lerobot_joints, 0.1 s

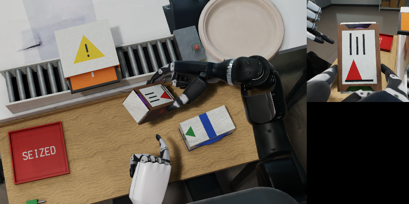R joints -48 -6 -13 30 -30 11 69, 468 1 109, -44 84 -33, 89 45 -7, 63, tips -18 72 179, -18 150 188, -23 86 125, -40 84 125, -57 84 117. L joints -3 14 -46 -26 136 4 -17, 354 52 93, 80 2 -60, 44 -69 58, 77, tips 21 77 170, 21 170 173, 26 105 118, 46 107 114, 62 108 107. Camera 123 74 1121, 31 -5 -95, -17 -99 0
{"right_j1.pos": -47.7, "right_j2.pos": -6.1, "right_j3.pos": -12.6, "right_j4.pos": 29.9, "right_j5.pos": -30.4, "right_j6.pos": 11.0, "right_j7.pos": 68.9, "right_grip.pos": 69, "right_thumb_x.pos": -18.1, "right_thumb_y.pos": 71.5, "right_thumb_z.pos": 178.8, "right_index_x.pos": -17.9, "right_index_y.pos": 150.1, "right_index_z.pos": 187.6, "right_middle_x.pos": -22.5, "right_middle_y.pos": 86.5, "right_middle_z.pos": 124.8, "right_ring_x.pos": -39.6, "right_ring_y.pos": 83.6, "right_ring_z.pos": 124.8, "right_little_x.pos": -57.4, "right_little_y.pos": 84.0, "right_little_z.pos": 116.7, "left_j1.pos": -2.9, "left_j2.pos": 14.2, "left_j3.pos": -46.1, "left_j4.pos": -26.1, "left_j5.pos": 136.3, "left_j6.pos": 4.1, "left_j7.pos": -17.5, "left_grip.pos": 82, "left_thumb_x.pos": 20.8, "left_thumb_y.pos": 76.8, "left_thumb_z.pos": 170.0, "left_index_x.pos": 20.6, "left_index_y.pos": 170.3, "left_index_z.pos": 173.5, "left_middle_x.pos": 25.9, "left_middle_y.pos": 104.8, "left_middle_z.pos": 118.4, "left_ring_x.pos": 46.4, "left_ring_y.pos": 106.9, "left_ring_z.pos": 113.9, "left_little_x.pos": 61.7, "left_little_y.pos": 108.2, "left_little_z.pos": 107.4}

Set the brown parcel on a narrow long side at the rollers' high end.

{"right_j1.pos": -44.1, "right_j2.pos": -3.5, "right_j3.pos": -13.1, "right_j4.pos": 31.6, "right_j5.pos": -29.1, "right_j6.pos": 10.7, "right_j7.pos": 68.1, "right_grip.pos": 19, "right_thumb_x.pos": -18.2, "right_thumb_y.pos": 71.5, "right_thumb_z.pos": 178.8, "right_index_x.pos": -17.9, "right_index_y.pos": 150.1, "right_index_z.pos": 187.6, "right_middle_x.pos": -22.5, "right_middle_y.pos": 86.5, "right_middle_z.pos": 124.8, "right_ring_x.pos": -39.6, "right_ring_y.pos": 83.6, "right_ring_z.pos": 124.8, "right_little_x.pos": -57.4, "right_little_y.pos": 84.0, "right_little_z.pos": 116.7, "left_j1.pos": -2.9, "left_j2.pos": 14.2, "left_j3.pos": -46.1, "left_j4.pos": -26.1, "left_j5.pos": 136.3, "left_j6.pos": 4.1, "left_j7.pos": -17.5, "left_grip.pos": 78, "left_thumb_x.pos": 20.8, "left_thumb_y.pos": 76.6, "left_thumb_z.pos": 170.0, "left_index_x.pos": 20.5, "left_index_y.pos": 170.5, "left_index_z.pos": 173.4, "left_middle_x.pos": 25.9, "left_middle_y.pos": 104.8, "left_middle_z.pos": 118.4, "left_ring_x.pos": 46.4, "left_ring_y.pos": 106.9, "left_ring_z.pos": 113.9, "left_little_x.pos": 61.7, "left_little_y.pos": 108.2, "left_little_z.pos": 107.4}
